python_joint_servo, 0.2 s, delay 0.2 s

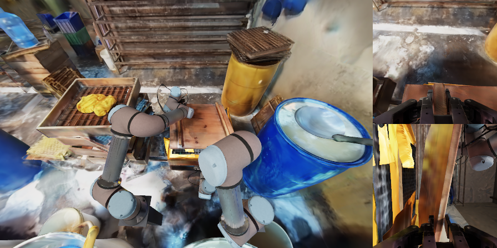R joints 123 -62 149 -95 130 -95, 384 -125 822, 99 -13 11, -10 1 99, 22. L joints 63 -45 75 -148 -73 152, 845 133 827, 51 6 -86, 10 -100 -1, 25. Camera -109 -3 1724, 62 4 -78, 4 -100 -2
right.servo_j([2.152, -1.081, 2.603, -1.666, 2.269, -1.650])
right.gripper.move(0.022)
left.servo_j([1.098, -0.779, 1.317, -2.577, -1.282, 2.659])
left.gripper.move(0.025)

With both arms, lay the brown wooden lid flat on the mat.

right.servo_j([2.177, -0.945, 2.582, -1.776, 2.321, -1.663])
right.gripper.move(0.000)
left.servo_j([1.092, -0.718, 1.297, -2.624, -1.297, 2.672])
left.gripper.move(0.000)
